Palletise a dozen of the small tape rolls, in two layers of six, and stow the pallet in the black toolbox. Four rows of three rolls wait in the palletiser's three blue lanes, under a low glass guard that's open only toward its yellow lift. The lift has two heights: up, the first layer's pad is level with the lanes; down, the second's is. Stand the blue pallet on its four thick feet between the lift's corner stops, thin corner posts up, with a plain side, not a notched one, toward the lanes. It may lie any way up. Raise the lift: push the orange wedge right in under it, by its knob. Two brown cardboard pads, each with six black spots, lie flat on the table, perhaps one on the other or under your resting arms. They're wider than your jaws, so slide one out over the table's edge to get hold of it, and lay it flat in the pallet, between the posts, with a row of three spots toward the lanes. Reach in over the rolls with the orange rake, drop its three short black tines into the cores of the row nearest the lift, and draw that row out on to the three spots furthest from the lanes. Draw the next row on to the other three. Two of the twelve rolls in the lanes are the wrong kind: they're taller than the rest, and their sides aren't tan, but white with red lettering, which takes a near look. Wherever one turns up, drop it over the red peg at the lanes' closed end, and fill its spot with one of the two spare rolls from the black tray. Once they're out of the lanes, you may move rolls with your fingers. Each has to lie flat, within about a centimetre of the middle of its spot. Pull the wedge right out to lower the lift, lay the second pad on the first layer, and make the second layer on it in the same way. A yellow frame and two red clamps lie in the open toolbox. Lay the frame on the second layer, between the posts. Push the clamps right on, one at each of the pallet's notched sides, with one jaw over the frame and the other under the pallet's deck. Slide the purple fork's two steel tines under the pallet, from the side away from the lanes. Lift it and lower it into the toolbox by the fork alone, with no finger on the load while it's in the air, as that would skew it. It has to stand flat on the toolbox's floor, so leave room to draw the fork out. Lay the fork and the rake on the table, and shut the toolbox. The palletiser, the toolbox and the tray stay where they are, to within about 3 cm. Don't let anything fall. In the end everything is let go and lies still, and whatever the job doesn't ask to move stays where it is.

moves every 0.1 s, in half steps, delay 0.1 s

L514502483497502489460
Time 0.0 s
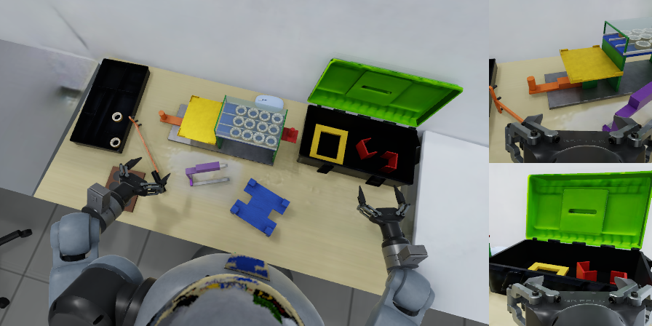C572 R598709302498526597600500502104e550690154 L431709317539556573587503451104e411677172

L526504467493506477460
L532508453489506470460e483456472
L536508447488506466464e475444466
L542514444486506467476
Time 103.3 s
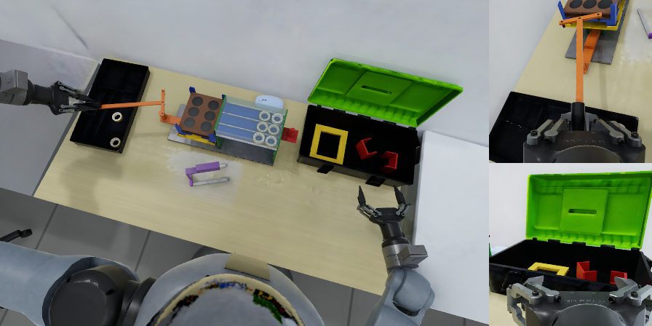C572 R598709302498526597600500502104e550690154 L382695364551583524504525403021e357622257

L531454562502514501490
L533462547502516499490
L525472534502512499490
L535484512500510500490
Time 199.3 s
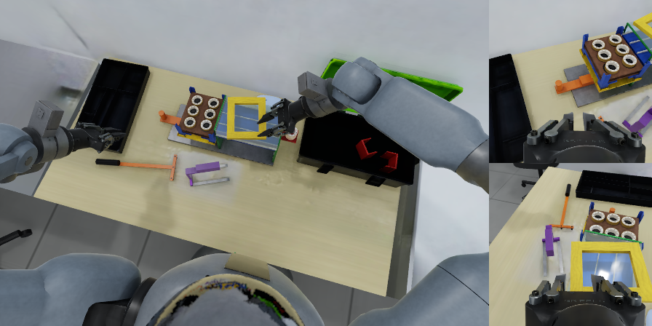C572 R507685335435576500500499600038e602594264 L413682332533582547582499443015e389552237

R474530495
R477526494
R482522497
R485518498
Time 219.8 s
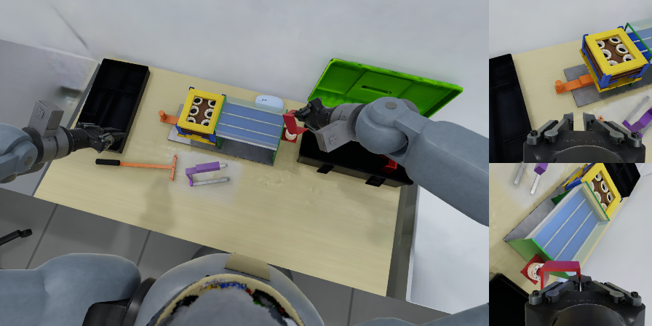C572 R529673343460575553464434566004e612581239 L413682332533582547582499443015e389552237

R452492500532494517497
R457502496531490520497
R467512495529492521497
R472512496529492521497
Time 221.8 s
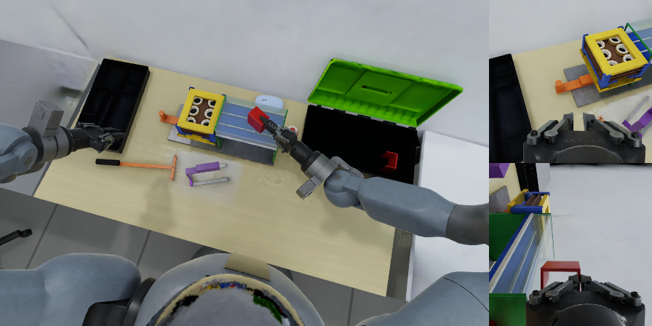C572 R508681344429500571500400500004e616620252 L413682332533582547582499443015e389552237

hold
hold
R502502499500500500514 L514500504504512505540
R502502499500500500511 L527498507507522510540
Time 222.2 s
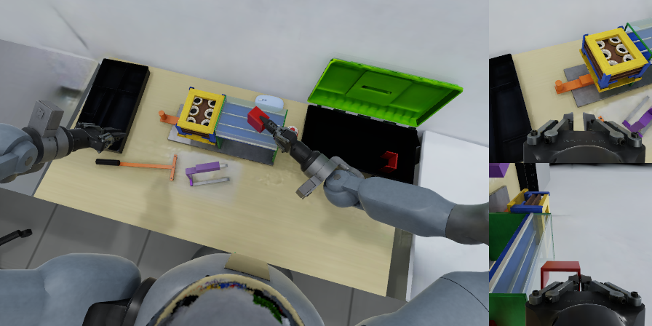C572 R508681344429500571500400500005e616620253 L413682332533582547581500441021e389552238

R502502499500500500508 L542498508508530512540
L550500506508534514525
R519500480 L552498507510534514514
R539500461 L554498507512534513505
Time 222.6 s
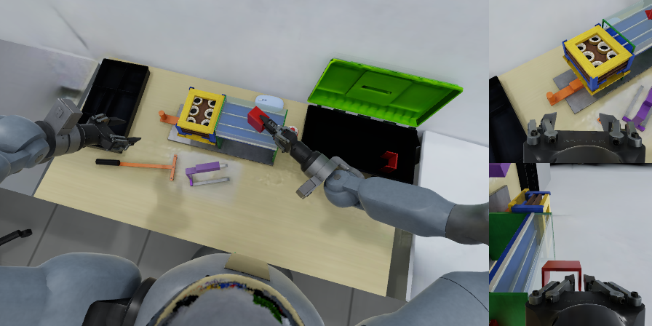C572 R509682343429500571500400500014e617620251 L421682334535582544565512425067e390551240

R552502457495502497500 L547496505512530511500
R556502463491504498500 L542498502509524510500
R558500464489506499500 L539498503509522510500
R534500475493504498500 L525498501504514505500e492506502
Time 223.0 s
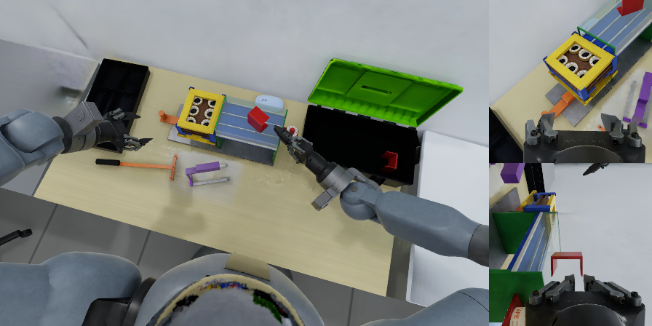C572 R521683336431504572499400504014e622617241 L430681335537582544547524415070e390551243

R537504491487508498500 L531498499506516507500e492506502
R554514499477512494500 L545494503511524509500
R548508500482510495500 L542496500508520506500
R544506499480510496500 L537498499509520508500
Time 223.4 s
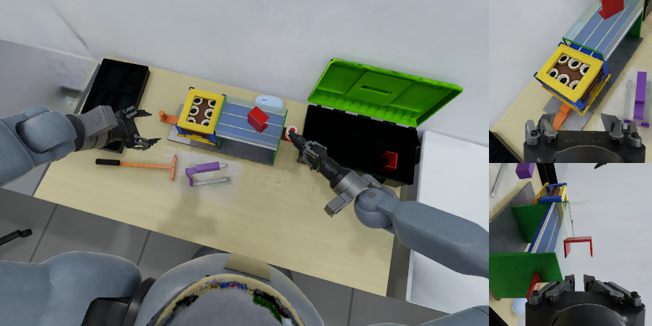C572 R531687334436516576496402517014e626613230 L437680335538582543534531411070e390551244

R558514499473514493500 L546498501512526511500
R546506501482510495500 L541498498509522508500
R544504501482510495500 L539498499511522507500
R558516499475514495500 L544498501514526511500
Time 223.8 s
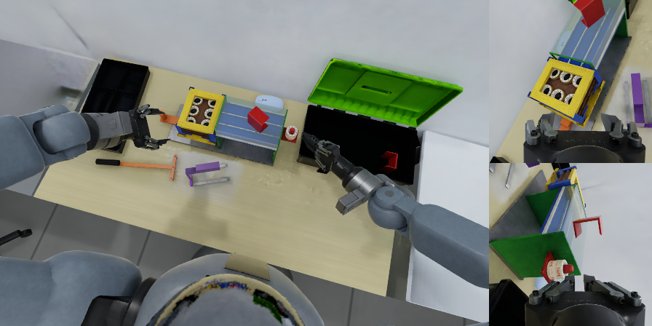C572 R541690334444531577494406534014e627609222 L445680335540581543517539410070e391551247

R546506501482510497500 L537498497509520508500
R546508501482510495500 L537500497509520508500e496506514
R561514501475514493500 L542500502512526511500e495508518
R551506504481512493500 L537500499509520508500
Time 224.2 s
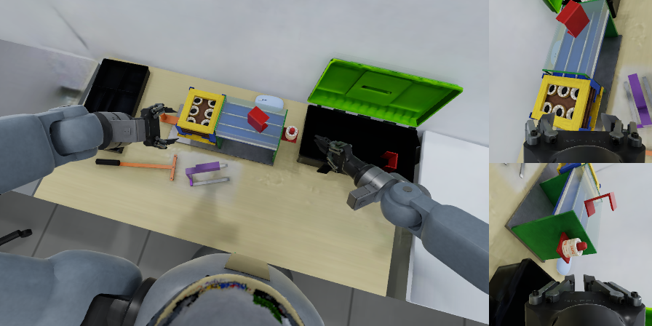C572 R552695333452547574494414550014e628606215 L453679336541581543498548412070e392551250

R552506505483510493500 L534500500511520507500
R563516502475514493500 L539502499511526509500
R554508507482512495500 L532502497509520508500
R552508507482512495500 L529502500509520508500
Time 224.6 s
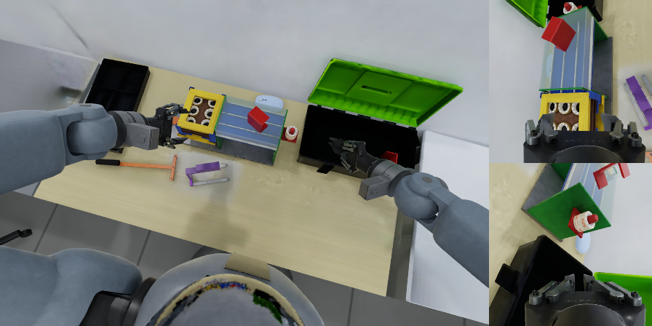C572 R564698333461561569495424564014e628604212 L460679336543580542481553418070e394551254

R563518502475514493500 L535504500511526509500
R554508507483510493500e497494505 L528502502509522508500
R554508507481512493500 L526504503509522508500
R563518502475516493500 L530504503511526509500e503506524
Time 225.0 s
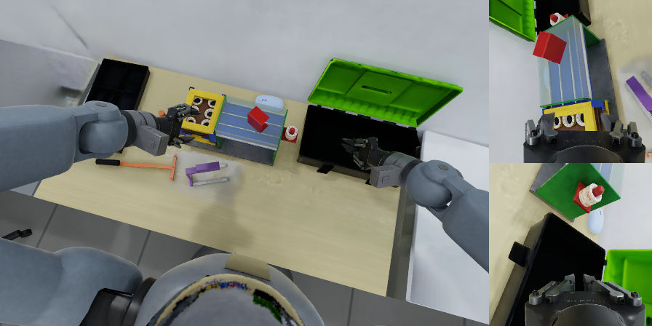C572 R575702332469573561498435576014e627601214 L466680336545580540464557426070e396551258

R552510507481512493500 L525504501509520508500e499508519
R555508509481510493500 L522504504509520508500
R564514504475514493500 L526506503509526510500
R557508510483512493500 L522504504506520507500
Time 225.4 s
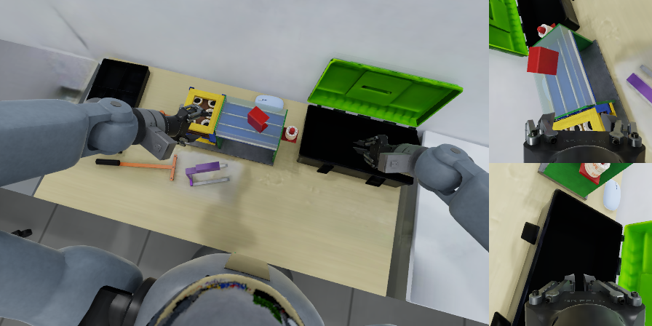C572 R586706331477584549503450586014e625598219 L472681336546580538448559438070e398551262

R555508509483512493500 L520504504508522506500
R563518500475514493500 L522506504511528509500
R556512504479512494500 L518504503507520508500
R558512506479512494500 L516504506507520508500
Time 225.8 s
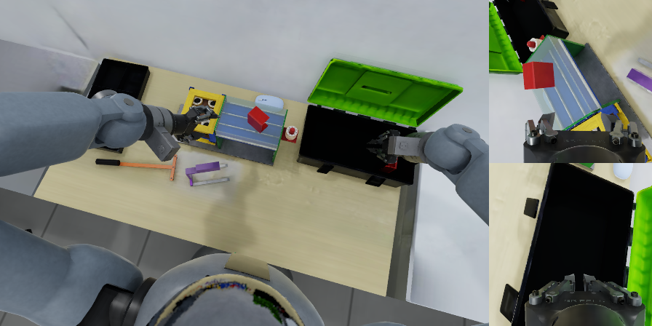C572 R597709332485592537508464593014e623594227 L476682336548581535435559452070e401551267

R565518501475514493500 L518506505509528510500e504508522
R556514506481512493500 L516506504508522506500e499510517
R558514506481512493500 L516504506506520507500
R565520500475516493500 L518506505509526510500
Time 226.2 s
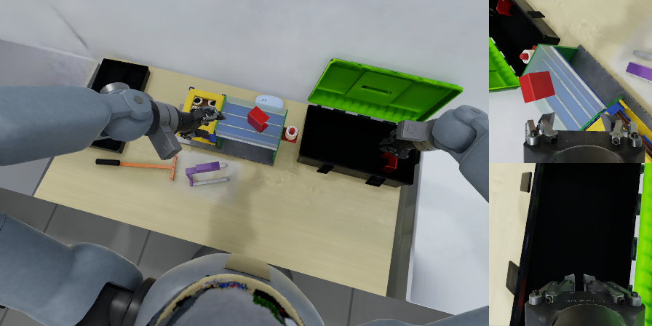C572 R608713332492597523515479597014e619593237 L479683337548582531425557467070e403552270

R556514504481512493500 L514502506509522508500
R557514504479512494500 L514504504507522508500
R565520500473516493500 L516504506507526510500
R558514506481512493500 L514502506506520507500e504506513
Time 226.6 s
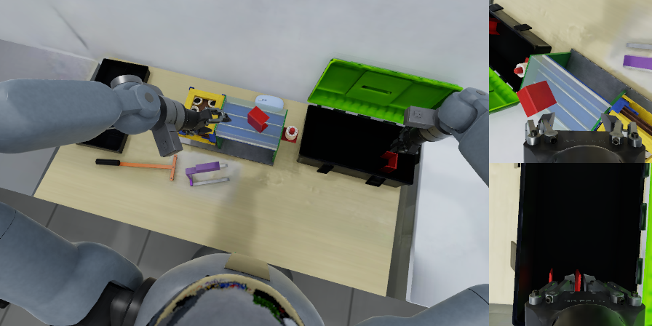C572 R619716331497600505523495597014e614595248 L482684338548583528416553485070e406552273

R531504507494506495500 L514500506507524508500e502506514
R509500503 L518502505510532512500
L521500508511534516500
L521498506511532516500
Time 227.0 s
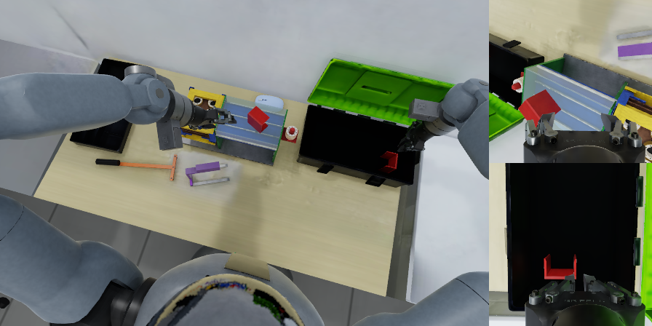C572 R625717331500600500527500596014e612598254 L485684338546586523411546506070e410552276

L523494508511532516500
L525494505509534516500
L527490507511534517500e526498511
L527488507511532517500e526496509
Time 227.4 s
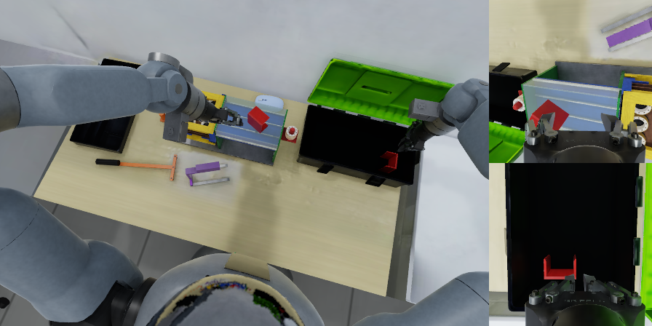C572 R625717332500600500527500596014e612598254 L490683339540590519411533532070e417550278

L530484503510532518500
L531480505510530520500
L533476505510528520500
L530478503508524519500
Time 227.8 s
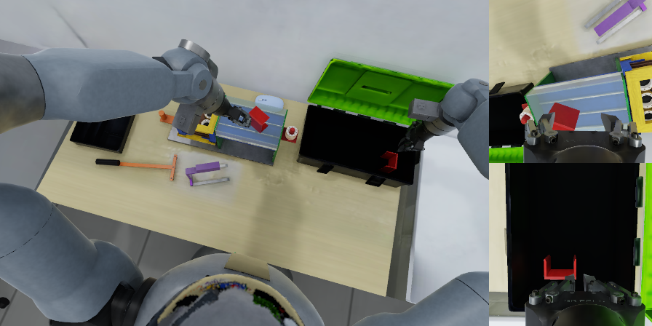C572 R625717332500600500527500596014e612598254 L495680339531594517417517554070e425549279

L525482505506518515500e518500505
L519486507505514511500e505504509
L517488501504510507500
L513490502504508507500
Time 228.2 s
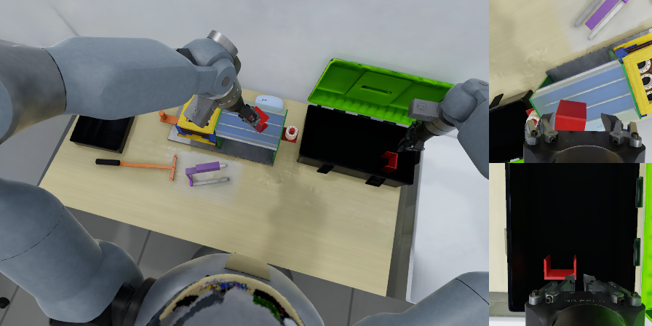C572 R625718332500600500527500596014e612598254 L500677340523596518424507564070e430548279

L511492501502508508500
L509490503504508505500e500504506
L511490503504508505500e495506510
L510494499502506506500
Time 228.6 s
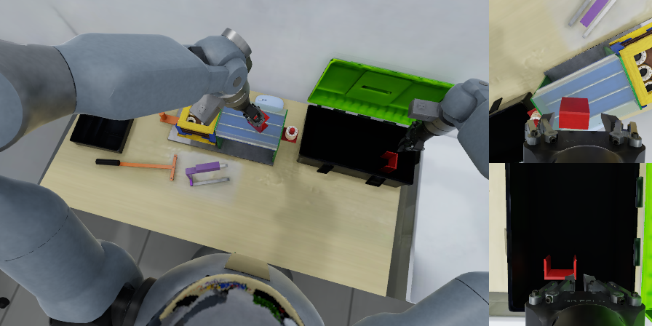C572 R625718332500600500527500596014e612598254 L502675340519596519427501569070e432547279

L509496502
L502498501
hold
hold
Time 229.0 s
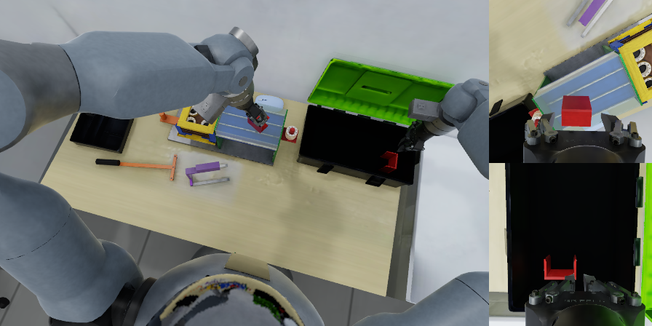C572 R625718332500600500527500596014e612598254 L503674340518597519429500570070e433548280

hold
L502514501
L504526501
L504534501
L503532503e497522530
L503530503e491524532
